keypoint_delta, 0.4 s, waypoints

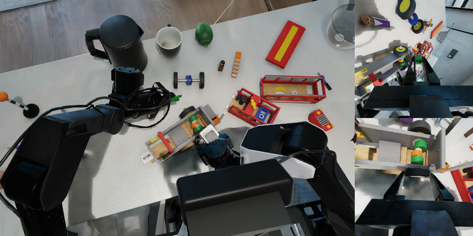R 94 767 142, -32 71 63, 83 -12 55, 59. L -17 669 248, 66 64 40, 45 -76 46, 15. Camera 816, 0 96 27, 100 0 0

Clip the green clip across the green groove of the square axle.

R500500500534495522466505477 L526524500472543479480515493
